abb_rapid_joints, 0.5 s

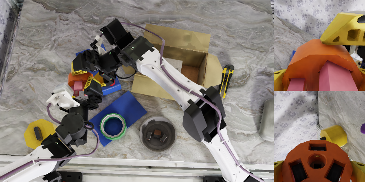R joints 44 139 131 -45 -55 55, 314 194 191, -32 83 -45, -4 -48 -87, 78. L joints -43 61 14 39 -46 -35, 296 202 187, 99 8 -11, 12 -87 49, 78. Camera -3 -5 935, 35 3 -94, 4 -100 -2
T_ROB_R: MoveAbsJ [44.0,138.9,131.0,-44.6,-55.3,55.0], vmax, fine, tool0;
T_ROB_R: g_MoveTo 78.1;
T_ROB_L: MoveAbsJ [-43.5,60.8,13.6,38.7,-46.0,-35.1], vmax, fine, tool0;
T_ROB_L: g_MoveTo 77.9;

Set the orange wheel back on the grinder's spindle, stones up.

T_ROB_R: MoveAbsJ [40.8,136.7,131.3,-53.6,-57.0,50.5], vmax, fine, tool0;
T_ROB_R: g_MoveTo 93.0;
T_ROB_L: MoveAbsJ [-43.9,60.9,13.5,39.0,-46.1,-35.2], vmax, fine, tool0;
T_ROB_L: g_MoveTo 37.6;
